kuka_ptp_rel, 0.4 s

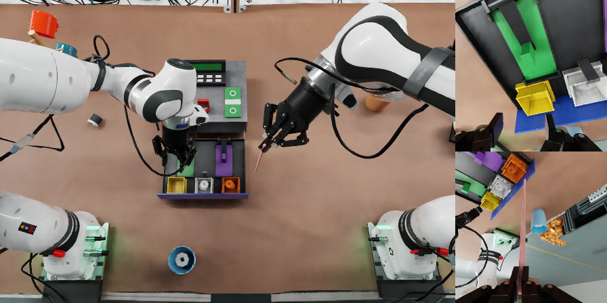R joints 10 -27 33 -138 67 102 67, 161 -61 384, -47 59 -66, -77 -64 -1, 7. L joints -18 9 -33 -137 -10 117 -23, 197 204 126, -46 17 -87, -36 -93 1, 56. Camera -99 22 1033, 36 1 -93, 0 -100 -1

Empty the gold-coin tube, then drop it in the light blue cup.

R: GRIP(0.0)
L: PTP_REL {A1 2.17, A2 -2.18, A3 2.28, A4 -2.88, A5 3.14, A6 5.79, A7 3.24}
L: GRIP(55.0)
